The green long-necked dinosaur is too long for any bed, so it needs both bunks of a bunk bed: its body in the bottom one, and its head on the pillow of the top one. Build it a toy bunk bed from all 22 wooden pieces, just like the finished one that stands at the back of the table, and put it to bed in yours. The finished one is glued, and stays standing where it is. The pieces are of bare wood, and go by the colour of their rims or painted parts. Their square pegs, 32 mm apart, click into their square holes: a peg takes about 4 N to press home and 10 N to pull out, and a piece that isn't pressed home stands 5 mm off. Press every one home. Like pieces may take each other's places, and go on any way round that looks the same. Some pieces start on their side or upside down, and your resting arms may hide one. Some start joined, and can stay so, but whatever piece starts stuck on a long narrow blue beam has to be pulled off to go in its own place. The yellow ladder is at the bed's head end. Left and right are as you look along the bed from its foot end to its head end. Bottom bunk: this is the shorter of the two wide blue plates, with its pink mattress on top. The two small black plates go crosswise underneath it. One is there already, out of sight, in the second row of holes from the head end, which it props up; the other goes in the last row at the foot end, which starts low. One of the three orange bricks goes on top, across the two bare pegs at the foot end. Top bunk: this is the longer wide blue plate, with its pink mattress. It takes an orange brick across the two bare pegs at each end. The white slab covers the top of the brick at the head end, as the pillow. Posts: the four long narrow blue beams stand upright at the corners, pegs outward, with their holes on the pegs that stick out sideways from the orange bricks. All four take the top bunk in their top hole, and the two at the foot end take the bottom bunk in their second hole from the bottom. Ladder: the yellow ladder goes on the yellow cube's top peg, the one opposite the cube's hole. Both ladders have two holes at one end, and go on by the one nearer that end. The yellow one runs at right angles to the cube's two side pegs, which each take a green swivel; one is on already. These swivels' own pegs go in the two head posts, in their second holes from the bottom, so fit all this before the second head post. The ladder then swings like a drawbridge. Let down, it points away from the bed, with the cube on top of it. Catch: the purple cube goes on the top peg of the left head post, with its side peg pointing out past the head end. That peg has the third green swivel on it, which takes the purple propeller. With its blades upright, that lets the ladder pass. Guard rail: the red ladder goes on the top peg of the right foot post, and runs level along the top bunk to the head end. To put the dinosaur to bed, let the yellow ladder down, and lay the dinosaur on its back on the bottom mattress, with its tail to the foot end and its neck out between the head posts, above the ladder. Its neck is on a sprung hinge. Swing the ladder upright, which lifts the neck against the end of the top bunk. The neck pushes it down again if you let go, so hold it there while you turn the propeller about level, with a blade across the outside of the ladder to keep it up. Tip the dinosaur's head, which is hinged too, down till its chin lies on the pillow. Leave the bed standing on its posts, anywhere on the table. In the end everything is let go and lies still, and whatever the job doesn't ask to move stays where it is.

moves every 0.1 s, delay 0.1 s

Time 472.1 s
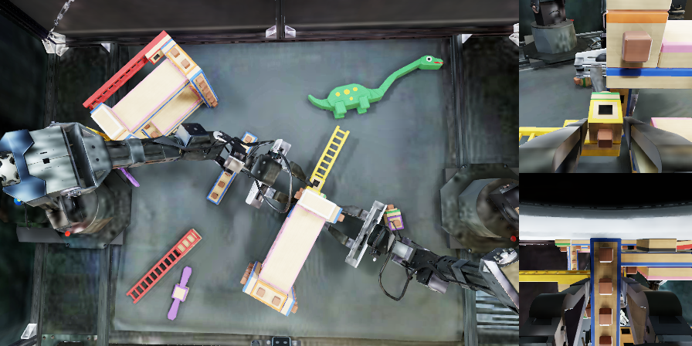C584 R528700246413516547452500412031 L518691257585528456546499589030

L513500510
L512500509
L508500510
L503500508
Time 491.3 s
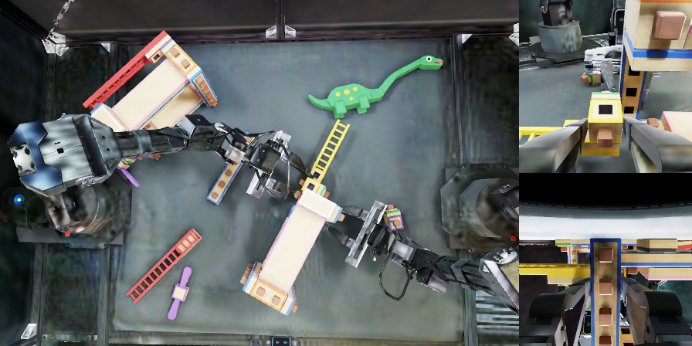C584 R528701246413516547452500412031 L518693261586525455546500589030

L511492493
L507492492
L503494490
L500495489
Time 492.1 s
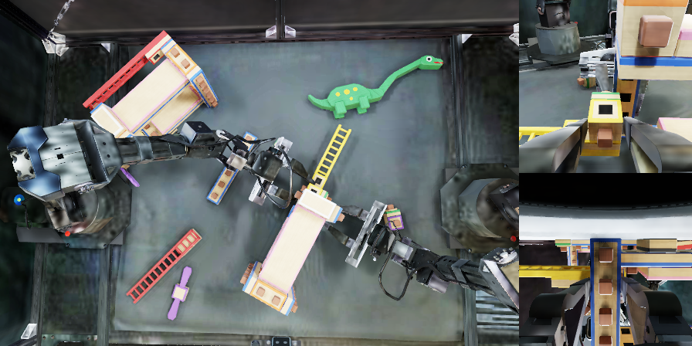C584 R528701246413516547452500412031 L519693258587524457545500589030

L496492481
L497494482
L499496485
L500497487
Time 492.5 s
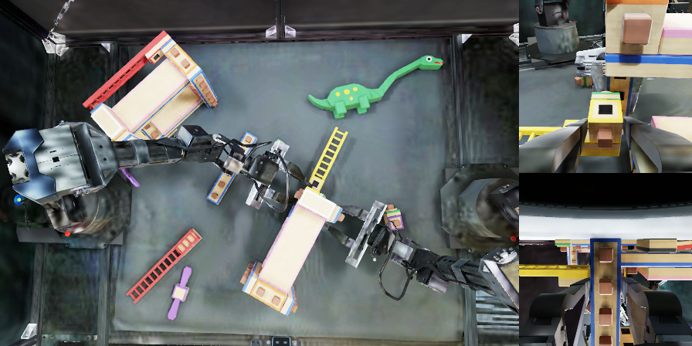C584 R528701246413516547452500412031 L518693256587525457544500590030

L501497488
L501498489
L501500488
L501500488
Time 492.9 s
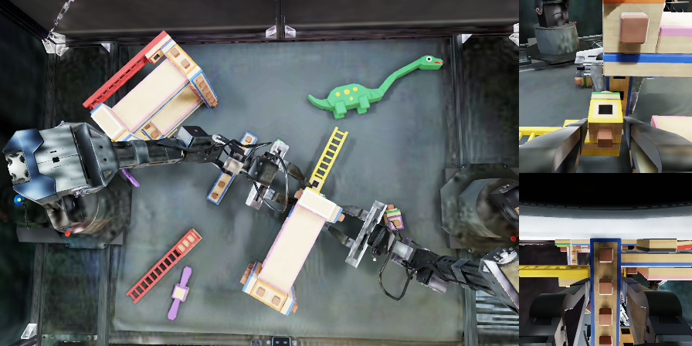C584 R528701246413516547452500412031 L518693256587524458544499590030

L501503488
L501503489
L501504488
L501502488
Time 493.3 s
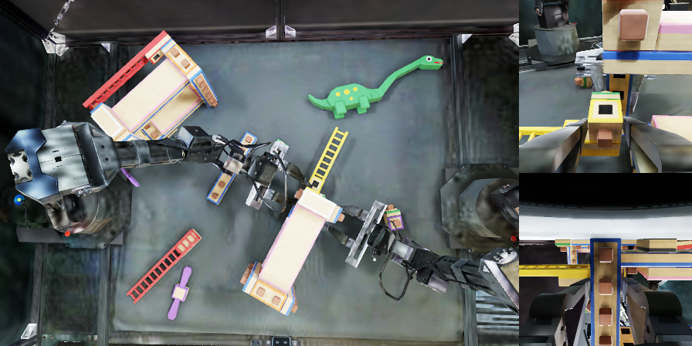C584 R528701246413516547452500412031 L518694256587523457544499590030

L501500488
L501498488
L501497488
L501495488
L501494488
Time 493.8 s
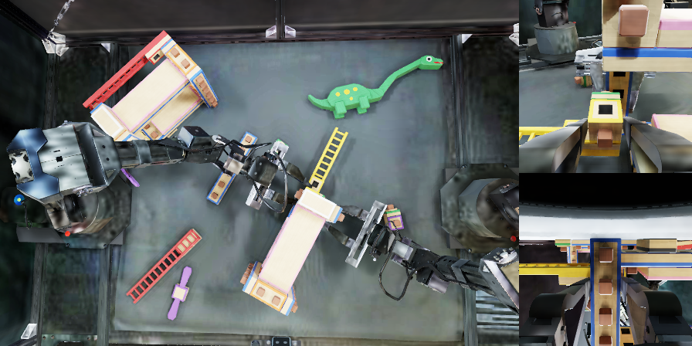C584 R528701246413516547452500412031 L518694256587524457544499590030

L501492489
L501490489
L504490493
L506490497
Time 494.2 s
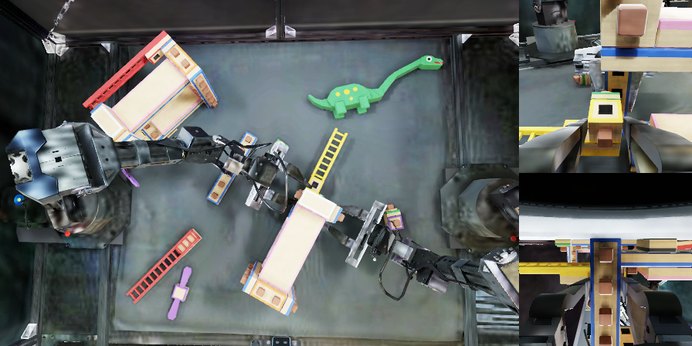C584 R528701246413516547452500412031 L517694256587525457545500589030

L509490502
L511491506
L513490509
L514491511
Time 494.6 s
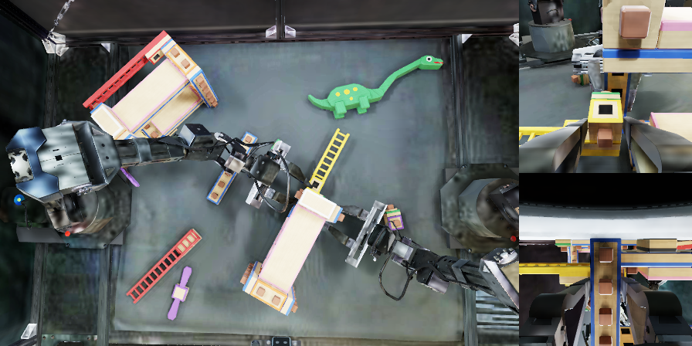C584 R528701246413516547452500412031 L518694257585526454547499588030

L513490509
L507491507
L504491508499498498490
L503491509499498498490
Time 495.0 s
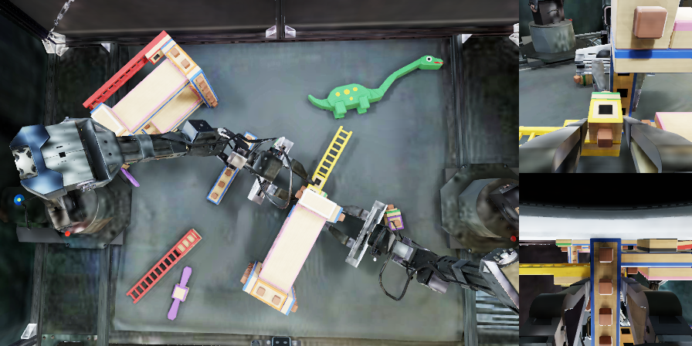C584 R528701246414516548452500412031 L519694259585525454547499588030

L499492508
L497492507
L495494505
L497493503
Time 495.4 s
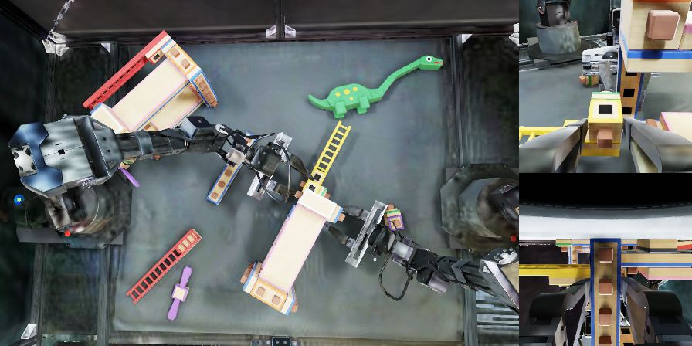C584 R528701246414516547452500412031 L518694261586525455546500589030

L499492502
L500491500
L500492501
L501492501
L501491501
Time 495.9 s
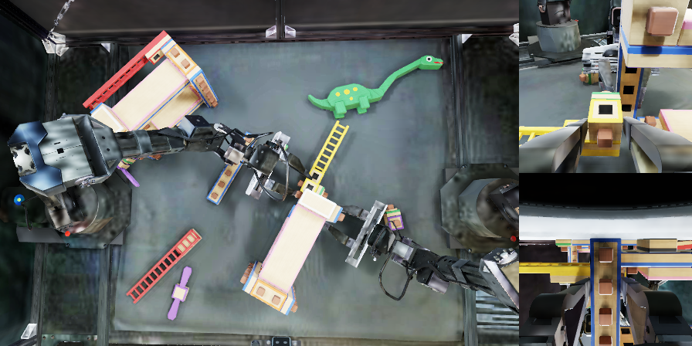C584 R528701246413516547452500412031 L518693261586525455546500589030

L500494500
L500496500
hold
hold
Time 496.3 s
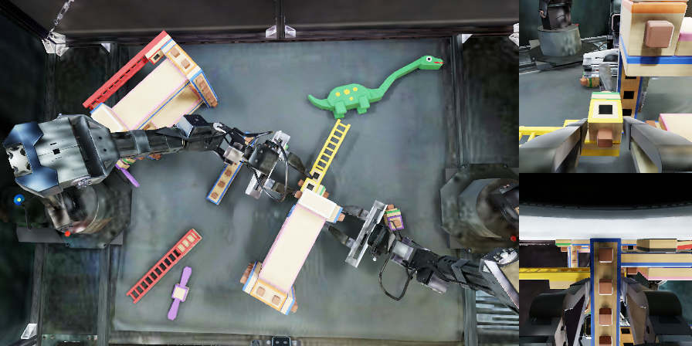C584 R528701246413516547452500412031 L518692261586524455546499589030

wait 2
L503502499
L505503497
L507505494
L509507493
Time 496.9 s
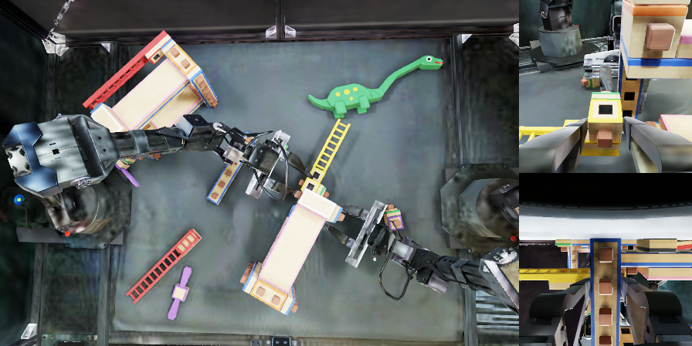C584 R528701246413516547452500412031 L518691261587523456546499589030

L509508491
L509508491
L506508490
L503507488501502501490
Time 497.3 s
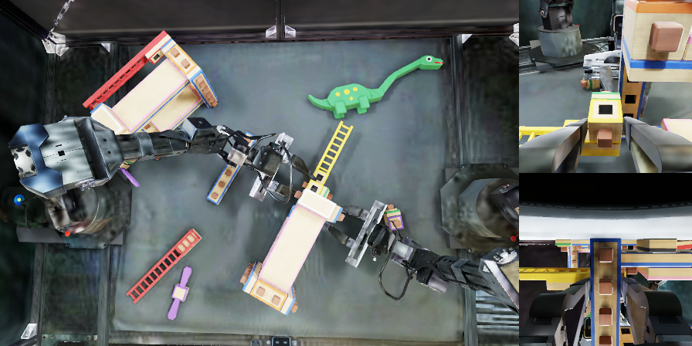C584 R528701246413516547452500412031 L520692260587523456545500589030

L501507486
L500506485501503501490
L499505489
L499505488
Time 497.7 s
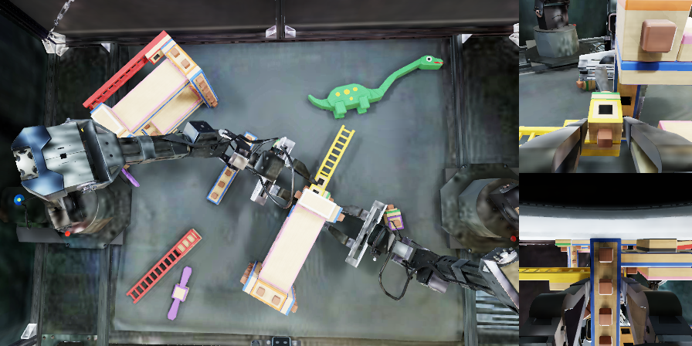C584 R528701246413516547452500412031 L520693258586524455546500589030

L498505486501503500490
L498505484501504500490
L498505481501505500490
L498505479500505501490
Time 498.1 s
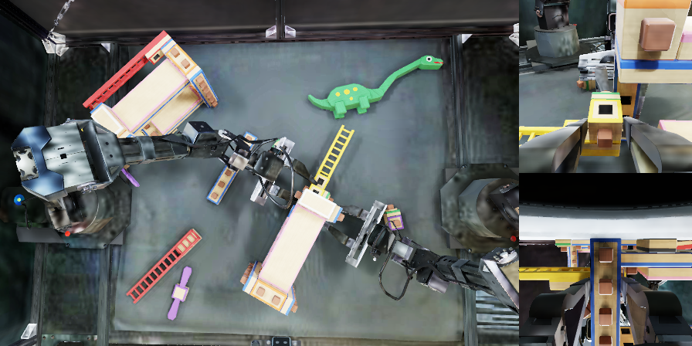C584 R528701246413516547452500412031 L520693258586524456546499589030

L497505478500506501490
L498505478500506501490
L498505478501506501490
L498505478501505501490
L498505478501506500490
L498505478500505500490
L498505478500505501490
L498505480500505501490
L498505479501505501490
L498504481501505500490
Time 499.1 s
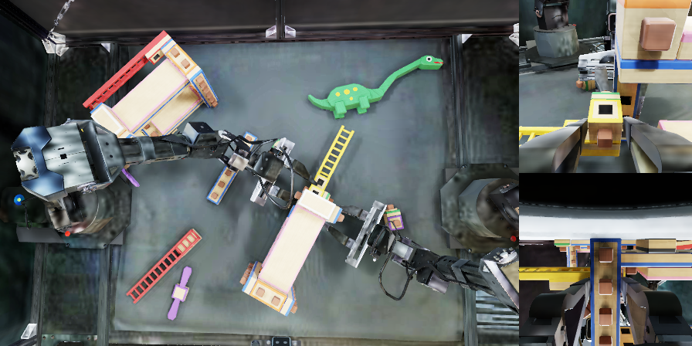C584 R528701246413516547453500412031 L520693257586523455546499589030

L498505482500505501490
L498505482500505501490
L498505482500505501490
L498502482500505500490
L498500481500505500490
L498499480500505501490
L497498479500505501490
L497496479501505500490
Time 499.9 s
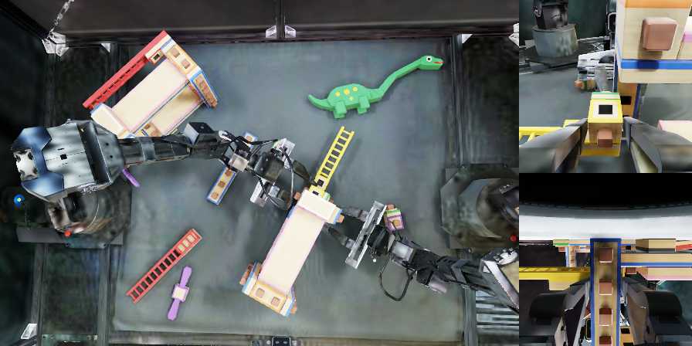C584 R528701246413516546453500412031 L520693257586524455546500589030

L497494478501506500490
L498493478501506500490
L498492477501506499490
R501500502 L498491477501505499490
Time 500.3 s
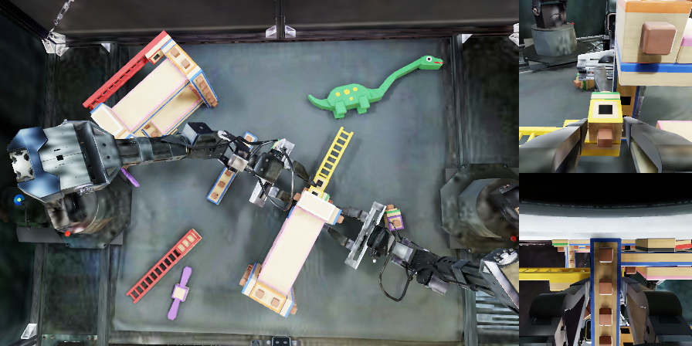C584 R527700245413516546453500412031 L520692257586525455546500589030

R501500502 L498491477501506499490
R501500503 L498491477500506499490
R501500503 L498491476500506499490
R501500504 L498493477501505499490
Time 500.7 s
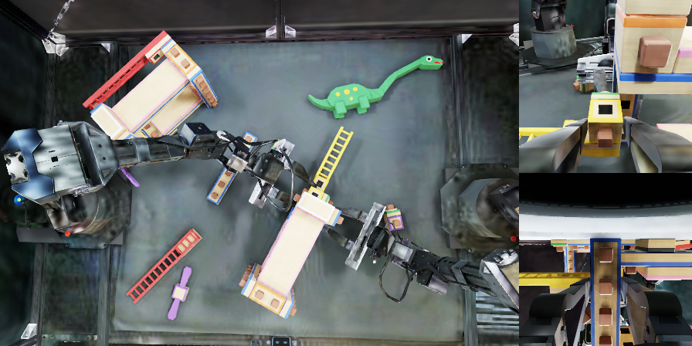C584 R527700245413516546454500411031 L520690256586525455547500588031

R501500504 L498495477501505499490
R501500504 L498496478500506499490
R501500504 L498496478500506499490
R501500504 L499496477500506499490
R501500504 L499496477501506499490
R501500504 L498496477501506499490
R501500504 L499496478501506499490
R501500504 L498498478501506499490
R501500504 L498500478501506499490
R501500504 L498502478500505499490
R501500504 L498504478500505499490
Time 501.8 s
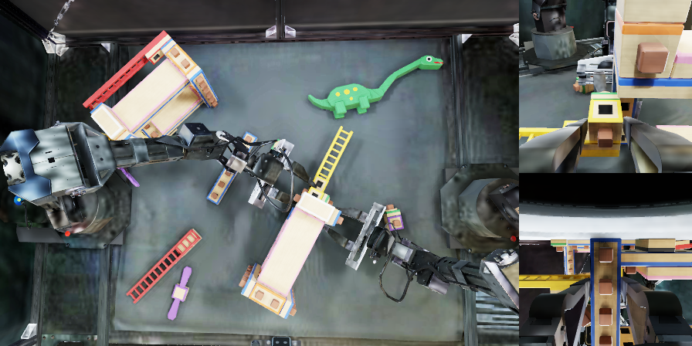C584 R527700245413516546454500411031 L520690256586525455546500589030

R501500504 L498505478500505499490
R501500504 L498507478500506500490
R501500504 L498509478500506500490
R501500504 L498511478500506500490
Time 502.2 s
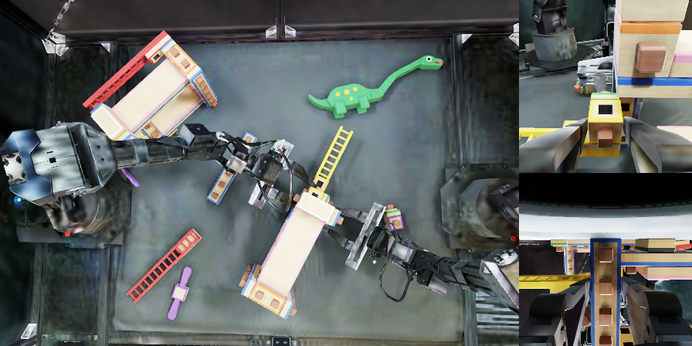C584 R527700245413516546454500411031 L520690256586524455546499589030

R501500504 L498511479500505500490
R501500504 L498510480500505501490
R501500504 L498511480500505501490
R501500504 L497513481500505501490
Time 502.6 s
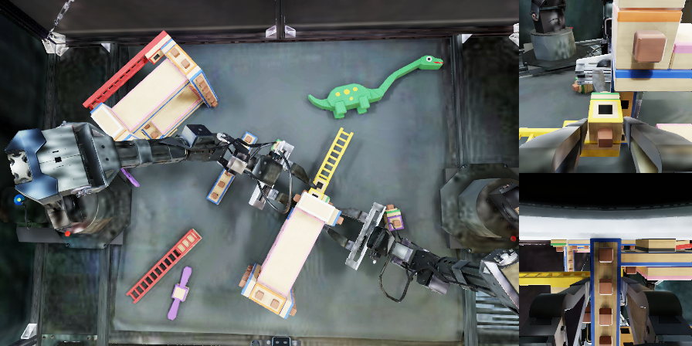C584 R527701245413516546454500411031 L520692255586523455547499589030

R501500504 L497511480501505501490
R501500504 L497510480501505501490
R501500504 L497508481501505501490
R501500504 L497509481500505502490
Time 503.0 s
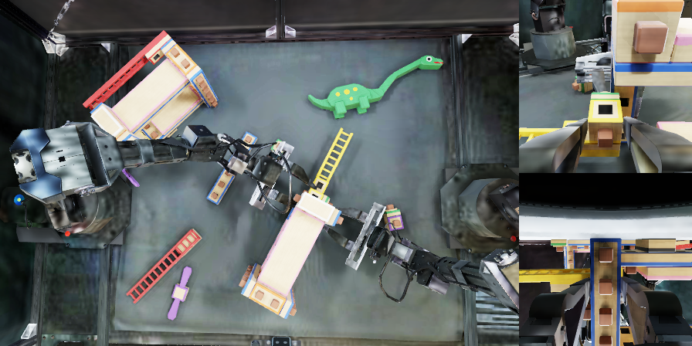C584 R527701245413516546454500411031 L520692255586523455547498588030

R501500504 L497509481500505502490
R501500504 L497508481500505502490
R501500504 L497508481500505502490
R501500504 L497508481500505501490
R501500504 L499507486500504501490
R501500504 L500507491500503502490
R501500504 L501505495501503502490
R501500504 L503504499501502501490
R501500504 L503504503
R501500504 L504503507500500501490
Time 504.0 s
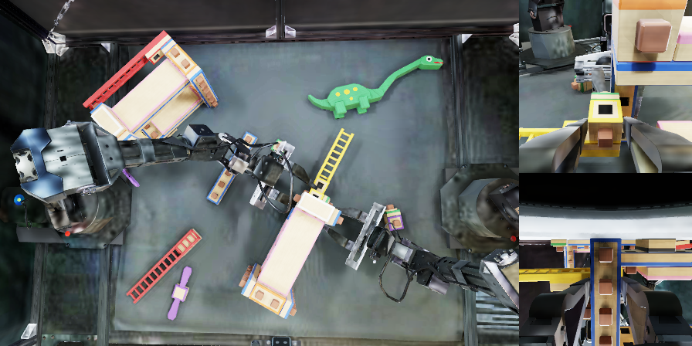C584 R527701245413516546454500411031 L520693255586523454548498588030

R501500504 L504503507
R501500504 L500503510
R501500502 L498504510
L496505511
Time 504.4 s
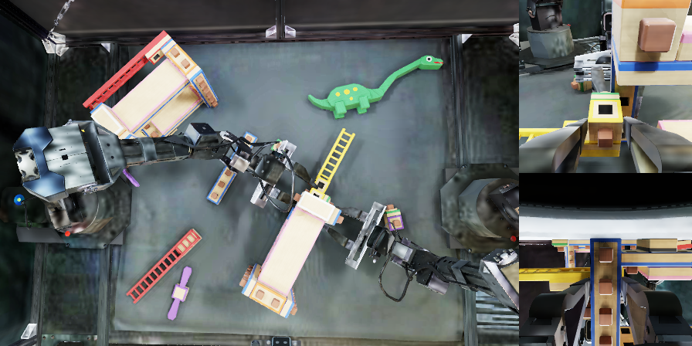C584 R528701245413516546453500412031 L520693256585524453549498587030

L494506512
L493507512
L493507513
L495507513
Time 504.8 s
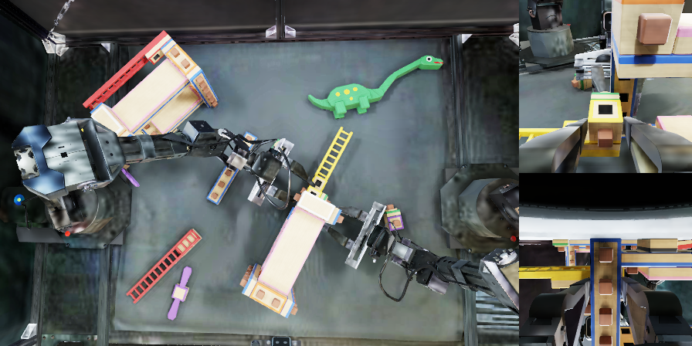C584 R528701246413516546453500412031 L519693257585523453549499587030

L497506511
L499505511500497501490
L499505511500497501490
L500504512500497501490
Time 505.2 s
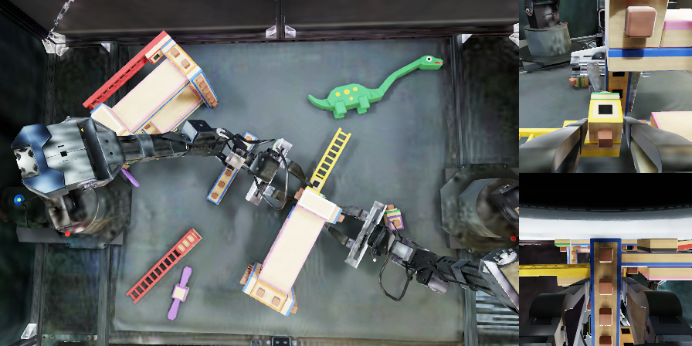C584 R528701246413516547452500412031 L518694257584524452550499587030

L500503510
L500502510
L500502507
L500501503
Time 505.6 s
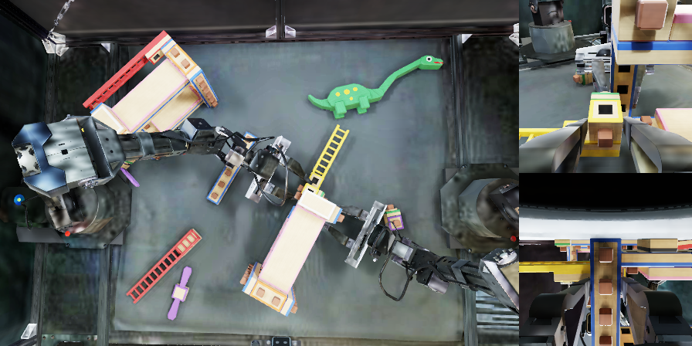C584 R528701246413516547452500412031 L517695259585524453549499587030

hold
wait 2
L499504496503504504490
L497508493505508508490
L497509493507511510490
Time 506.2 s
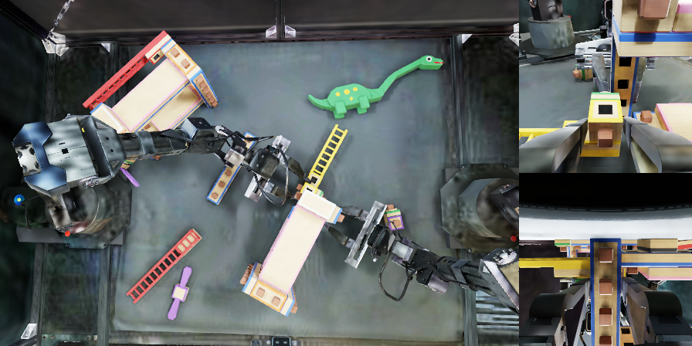C584 R528701246413516547452500412031 L516697258582530451551500586030

L498506493507511509490
L500502495505508506490
L500501496505507504490
L500502495504507505490
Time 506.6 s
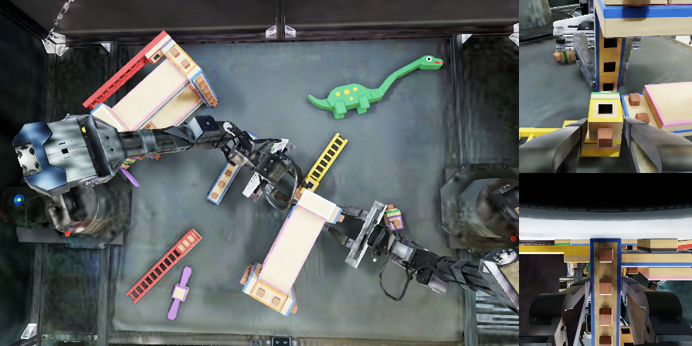C584 R528701246413516547452500412031 L515700257573541445560501580030

L501502495504507505490
L501502495504506504490
L503499496503504502490
L505497495
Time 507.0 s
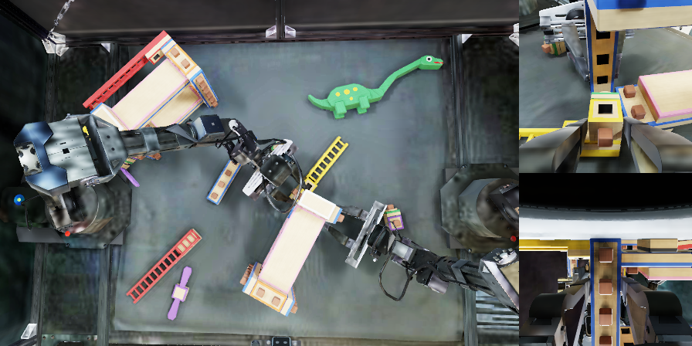C584 R528701246413516547452500412031 L514702256567547443564502577030

L506496495
L507495495
L505496496
L505496497
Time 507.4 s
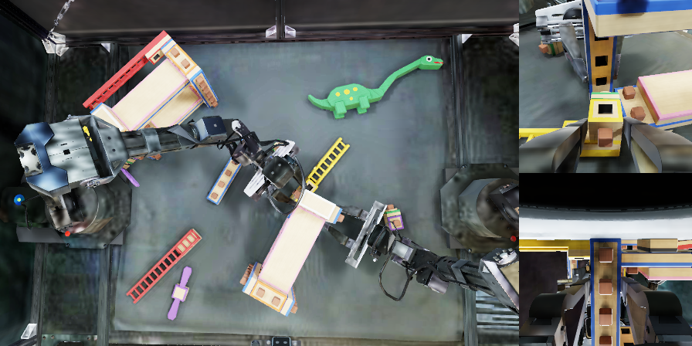C584 R528701246413516547452500412031 L515701256566548442565502576030

L504496498
L504497498
L504497498
L503497498
L502498498
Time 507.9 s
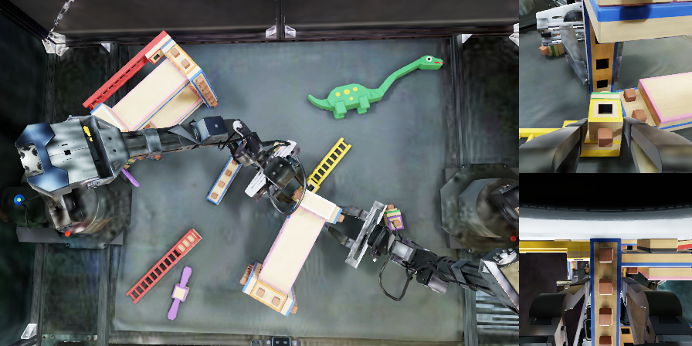C584 R528701246413516547452500412031 L516701255566547442565502576030

hold
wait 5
L501499500
L502499499
L502499498
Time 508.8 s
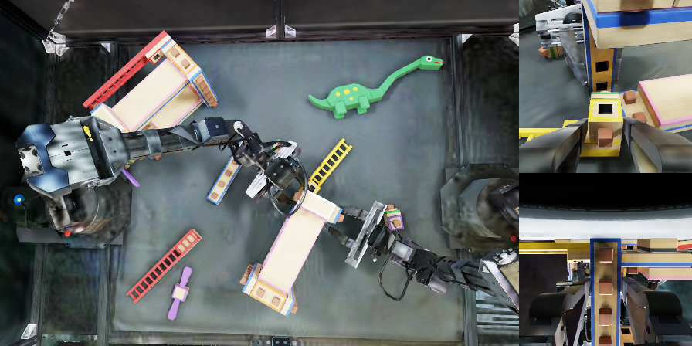C584 R528701246413516547452500412031 L516701255566547442565501576030

L503499497500501499490
L503499497
L503500497
L502500498
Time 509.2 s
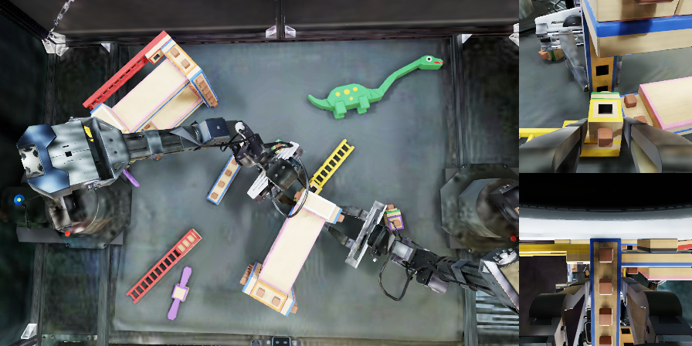C584 R528701246413516547452500412031 L517700254566547442566501575030

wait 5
L500501498
hold
L501500499
L501499499
L502498500
L502497500
L502496501
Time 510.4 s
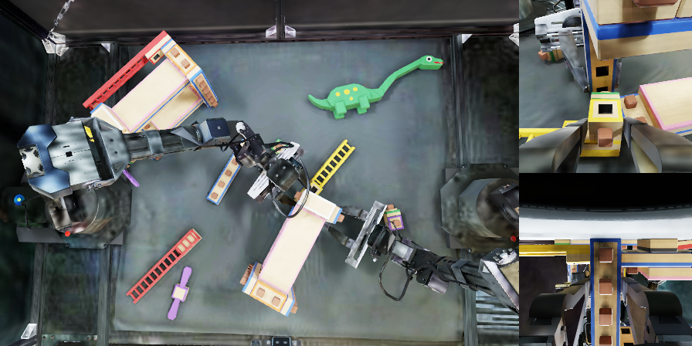C584 R528701246413516547452500412031 L517700254566547442566501575030

L502495501
L503494502
L503493502
L504492503499500498490
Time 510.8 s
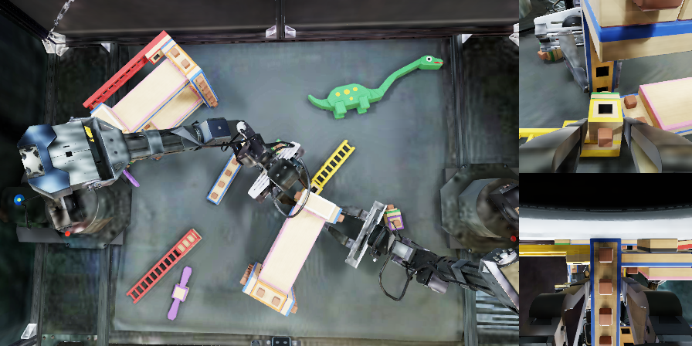C584 R528701246413516547452500412031 L517700254565548441566501575030

L504491503
L504492502
L503494502
L503495502
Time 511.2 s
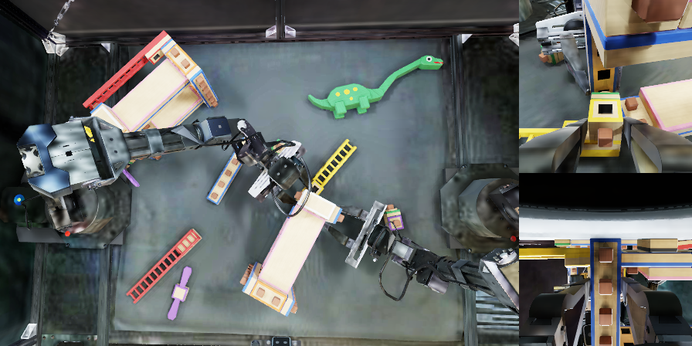C584 R528701246413516547452500412031 L518699255565547441567501575030

L502495501
L502496501
L502496501
L501497501
L501497500
L501497500
L501497500
L501497501
L502497501500498499490
L502496502
L501497502500497499490
L501498501499495498490
L501498501499493497490
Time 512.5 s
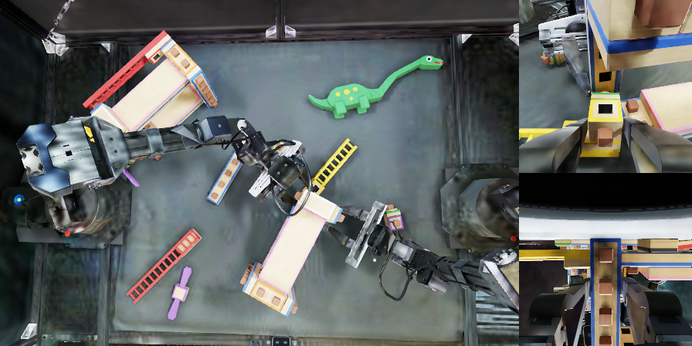C584 R528701246413516547452500412031 L518699255567546441565501576030

L500499500499492496490
L500499500499492496490
L500500499498493496490
L500500499497494496490
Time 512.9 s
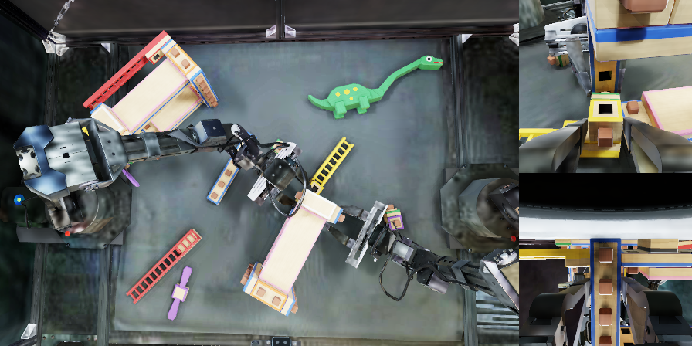C584 R528700246413516547452500412031 L518699254573542445560500580030

L500501499496494496490
L500501499496494496490
L500503499495495496490
L499505499495495497490
